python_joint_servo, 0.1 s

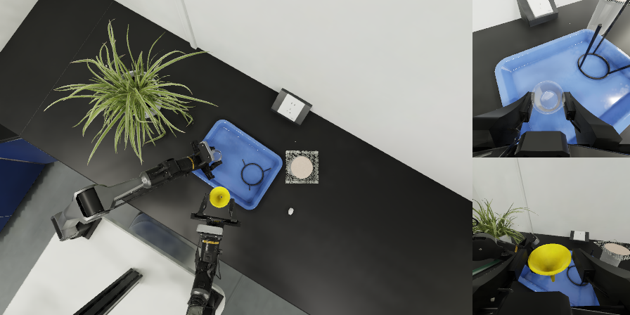R joints 21 87 -32 -1 -41 2, 381 -140 221, 92 37 -10, 37 -93 0, 68. L joints -32 134 -98 -7 16 6, 508 -28 52, 59 -38 -71, -54 -84 0, 45. Camera 441 -170 1126, 10 6 -99, 52 -85 0
right.servo_j([0.371, 1.512, -0.564, -0.021, -0.719, 0.040])
right.gripper.move(0.068)
left.servo_j([-0.562, 2.336, -1.702, -0.122, 0.272, 0.100])
left.gripper.move(0.045)

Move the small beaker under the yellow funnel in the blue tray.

right.gripper.move(0.063)
left.servo_j([-0.562, 2.352, -1.704, -0.122, 0.272, 0.110])
left.gripper.move(0.040)
